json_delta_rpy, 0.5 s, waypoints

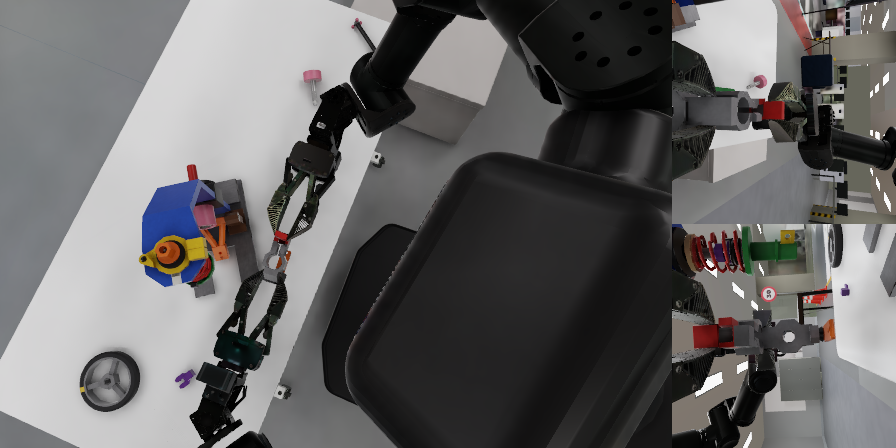R 292 -55 226, 1 100 -3, -100 1 7, 22. L 287 24 182, 4 -98 -20, -100 -4 0, 26. Camera 161 16 958, 7 -16 -98, -93 -38 0

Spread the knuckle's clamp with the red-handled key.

{"right": {"position": {"x": 1.9, "y": 1.2, "z": -1.2}, "rotation": {"roll": 0.1, "pitch": -0.1, "yaw": 5.6}, "grip": 0.00}, "left": {"position": {"x": 0.4, "y": 1.0, "z": -0.7}, "rotation": {"roll": 0.2, "pitch": 0.5, "yaw": 0.2}, "grip": 0.00}}
